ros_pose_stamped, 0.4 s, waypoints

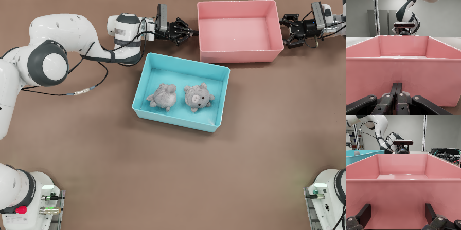R 634 -390 47, 0 98 -19, 100 0 0, 86. L 632 -62 47, 1 -98 -18, -100 -1 0, 1. Camera -91 27 1040, 34 1 -94, -1 -100 -1
right_pose: {position: {x: 0.6336, y: -0.3904, z: 0.0472}, orientation: {x: -0.543, y: -0.547, z: -0.451, w: 0.450}}
right_gripper: {position: 0.0857}
left_pose: {position: {x: 0.6320, y: -0.0624, z: 0.0469}, orientation: {x: 0.547, y: -0.539, z: 0.454, w: 0.451}}
left_gripper: {position: 0.0006}

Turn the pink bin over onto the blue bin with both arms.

right_pose: {position: {x: 0.6326, y: -0.3723, z: 0.0581}, orientation: {x: -0.541, y: -0.544, z: -0.451, w: 0.456}}
right_gripper: {position: 0.0858}
left_pose: {position: {x: 0.6313, y: -0.0795, z: 0.0578}, orientation: {x: 0.548, y: -0.538, z: 0.455, w: 0.451}}
left_gripper: {position: 0.0004}
